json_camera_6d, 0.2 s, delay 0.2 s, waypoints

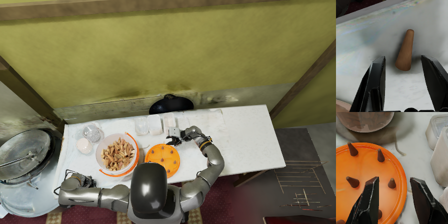R -1 159 1049, -77 35 53, -2 -85 52, 31. L -418 394 1046, 2 42 91, -99 -11 7, 34. Camera 1114, 0 -52 -86
{"right": {"position": [-0.001, 0.159, 1.049], "rotation": [-0.637, -0.390, -0.665, -0.022, -0.853, 0.522], "gripper": 0.031}, "left": {"position": [-0.418, 0.394, 1.046], "rotation": [-0.133, 0.900, -0.416, -0.991, -0.112, 0.073], "gripper": 0.034}}

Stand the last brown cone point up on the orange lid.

{"right": {"position": [-0.001, 0.159, 1.049], "rotation": [-0.635, -0.384, -0.670, -0.031, -0.854, 0.520], "gripper": 0.031}, "left": {"position": [-0.419, 0.394, 1.048], "rotation": [-0.121, 0.903, -0.412, -0.993, -0.103, 0.066], "gripper": 0.025}}
